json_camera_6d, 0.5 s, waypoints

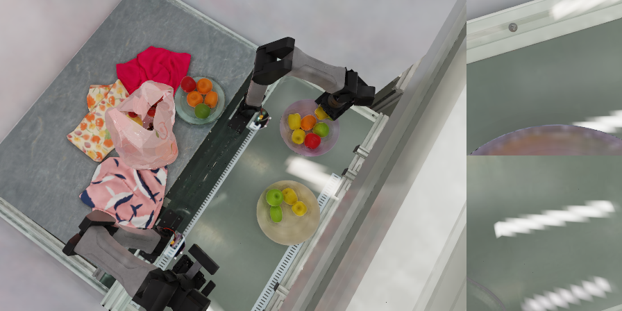R -143 415 787, 18 36 91, 74 55 -37, 74. L 349 -169 1026, 19 -2 98, 65 75 -11, 49. Camera 1053, 0 -19 -98
{"right": {"position": [-0.143, 0.415, 0.787], "rotation": [0.642, -0.748, 0.170, 0.745, 0.555, -0.370], "gripper": 0.074}, "left": {"position": [0.349, -0.169, 1.026], "rotation": [0.735, -0.659, -0.157, 0.650, 0.752, -0.113], "gripper": 0.049}}

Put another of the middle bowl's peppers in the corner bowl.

{"right": {"position": [-0.142, 0.415, 0.787], "rotation": [0.642, -0.749, 0.166, 0.745, 0.556, -0.369], "gripper": 0.074}, "left": {"position": [0.359, -0.166, 1.052], "rotation": [0.737, -0.650, -0.185, 0.632, 0.760, -0.150], "gripper": 0.042}}
